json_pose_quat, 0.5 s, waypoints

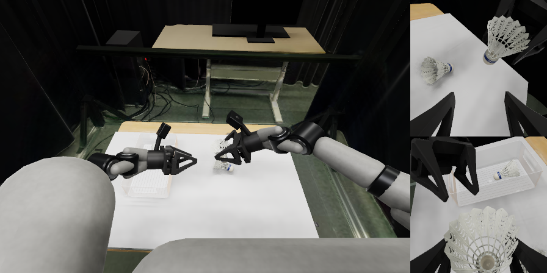R 474 10 207, 10 85 -52, 96 -22 -17, 52. L 461 102 188, 25 -93 -28, -76 -36 54, 52. Base. Camera 65 59 693, 70 0 -71, 0 -100 0
{"right": {"position": [0.474, 0.010, 0.207], "rotation": [0.360, -0.706, -0.512, -0.333], "gripper": 0.052}, "left": {"position": [0.461, 0.102, 0.188], "rotation": [0.490, 0.748, -0.281, 0.348], "gripper": 0.052}, "base": [0.000, 0.000, 0.000]}

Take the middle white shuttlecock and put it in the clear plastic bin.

{"right": {"position": [0.480, 0.021, 0.216], "rotation": [0.477, -0.729, -0.372, -0.320], "gripper": 0.049}, "left": {"position": [0.444, 0.078, 0.192], "rotation": [0.534, 0.684, -0.293, 0.402]}}
